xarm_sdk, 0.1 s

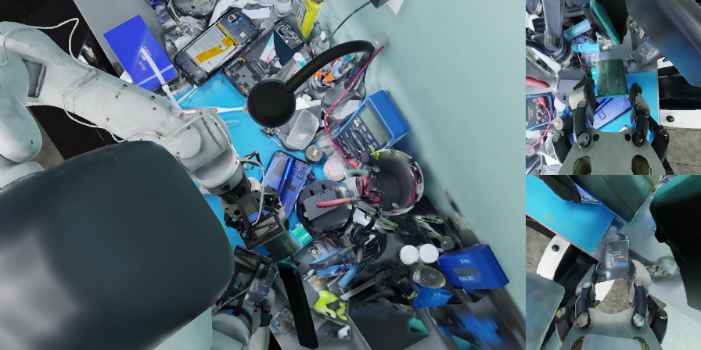R 159 -107 22, 42 18 -89, 52 -85 7, 54. L 250 -28 64, 9 -71 -70, -97 8 -21, 57. Camera 190 -96 1269, 9 13 -99, 82 -58 0
right.set_servo_cartesian([159.1, -106.8, 22.2, 175.4, -26.8, 33.7])
right.set_gripper_position(381)
left.set_servo_cartesian([250.0, -28.2, 64.2, -163.2, -43.4, -106.7])
left.set_gripper_position(404)

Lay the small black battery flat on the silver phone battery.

right.set_servo_cartesian([155.3, -111.9, 24.8, 176.0, -28.8, 33.9])
right.set_gripper_position(339)
left.set_servo_cartesian([250.0, -28.0, 64.1, -163.2, -43.3, -106.7])
left.set_gripper_position(313)
